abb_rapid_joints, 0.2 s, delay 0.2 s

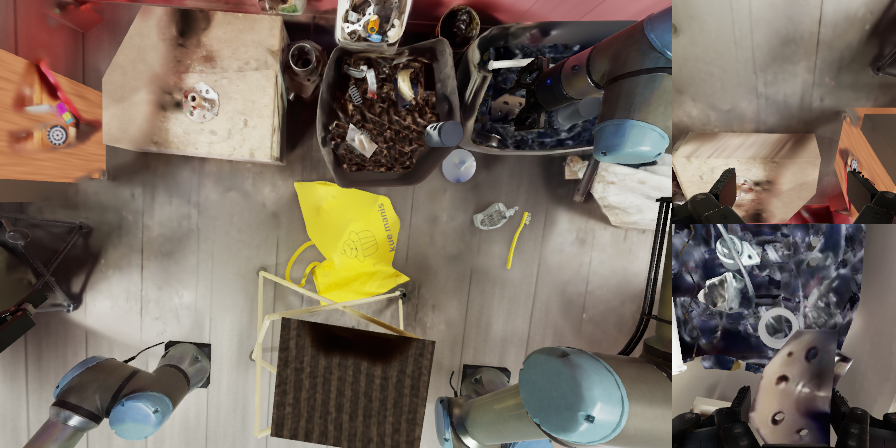R joints 86 -44 50 -95 -81 -99, 797 -350 170, -2 15 -99, -99 -10 1, 64. L joints 73 -126 112 -103 -82 -15, 376 534 427, 45 1 -89, -1 100 1, 88. Camera 563 20 862, -10 1 -100, 7 -100 -2
T_ROB_R: MoveAbsJ [86.1,-44.5,50.1,-94.7,-81.0,-99.1], vmax, fine, tool0;
T_ROB_R: g_MoveTo 63.7;
T_ROB_L: MoveAbsJ [73.2,-125.6,111.7,-102.7,-82.2,-14.9], vmax, fine, tool0;
T_ROB_L: g_MoveTo 87.6;

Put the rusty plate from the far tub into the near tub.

T_ROB_R: MoveAbsJ [90.5,-49.2,47.7,-91.8,-81.8,-72.3], vmax, fine, tool0;
T_ROB_R: g_MoveTo 24.0;
